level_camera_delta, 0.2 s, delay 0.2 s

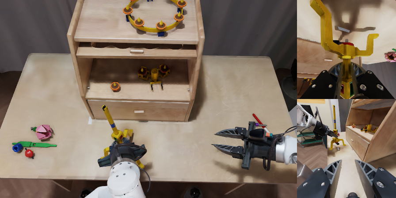R 215 695 270, -86 42 30, 33 0 94, 35. L -96 737 286, -19 62 76, -95 8 -30, 18. Camera 861, 0 85 52, 100 0 0

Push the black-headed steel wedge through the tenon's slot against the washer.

R500500500500500500501 L499505514510494512482
